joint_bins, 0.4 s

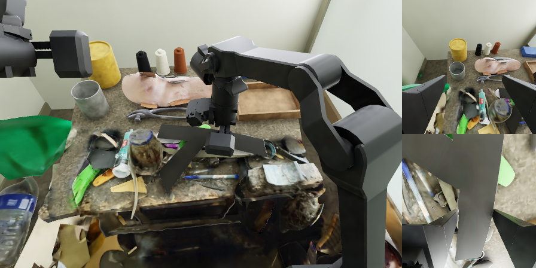R joints 28 124 98 -66 0 -51, 358 -60 37, -3 -2 -100, 98 -18 -2, 50. L joints 0 69 75 -45 1 0, 351 247 289, 78 -2 -63, -2 -100 1, 86. Camera 8 3 540, 59 -1 -81, -2 -100 0

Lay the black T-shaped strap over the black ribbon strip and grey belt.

128 127 131 125 128 128 130 128 128 128 128 128 128 255
